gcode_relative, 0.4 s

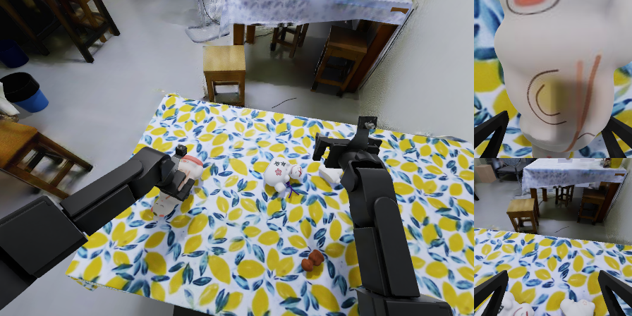R 552 -235 200, 93 -2 -37, -3 -100 -3, 99. L 468 225 43, 1 0 -100, -39 -92 0, 99. Base. Camera 219 24 646, 52 1 -86, 1 -100 0

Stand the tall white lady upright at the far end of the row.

T2 G91 G1 X1.4 Y-1.8 Z-11.3 A-0.1 B-0.3 C0.0 S99.2
